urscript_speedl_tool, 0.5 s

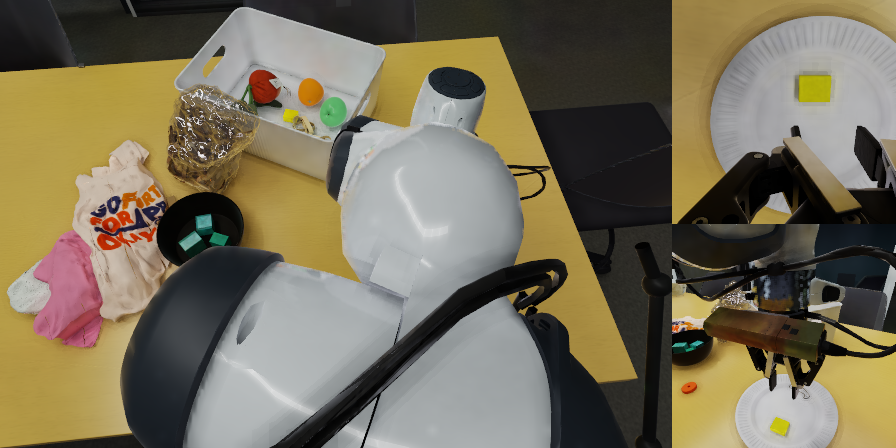R 144 723 399, 0 100 -1, -97 0 -22, 44. Camera 820, 0 88 47, 100 0 0

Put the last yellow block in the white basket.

speedl(in_tool([0.027, 0.000, 0.108, 0.00, -0.01, -0.05]), a=5)
rq_move(126)
